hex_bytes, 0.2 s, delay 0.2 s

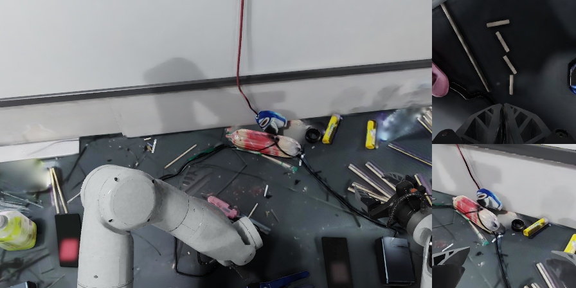R 415 918 312, -32 57 76, 91 -5 42, 79. L 60 1122 159, 0 100 0, 51 0 -86, 0. Camera 1187, 2 91 42, 100 -2 0

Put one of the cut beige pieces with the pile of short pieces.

8008008008008008000008488479028067EC7FEC8C
